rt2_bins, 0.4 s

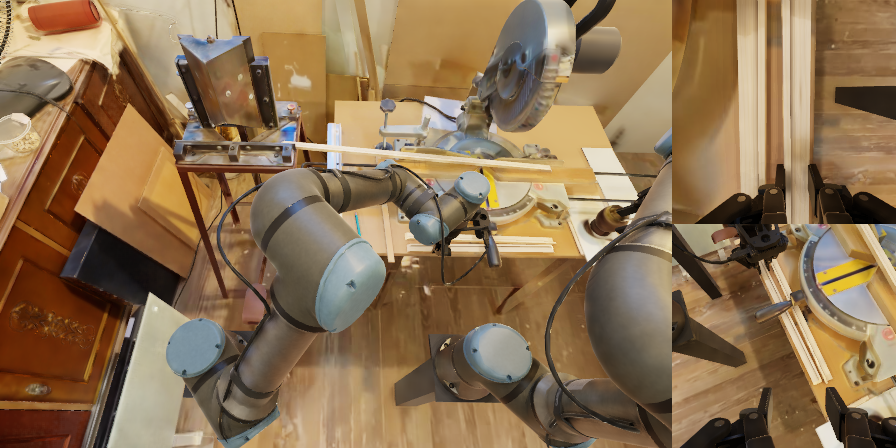R 268 -609 285, 16 38 -91, 92 -39 0, 48. L 329 -268 16, 0 0 -100, -100 -1 0, 22. Camera -144 33 978, 49 -1 -87, 1 -100 2

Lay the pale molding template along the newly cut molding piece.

0 128 128 128 128 128 128 115 128 128 134 128 128 128 149
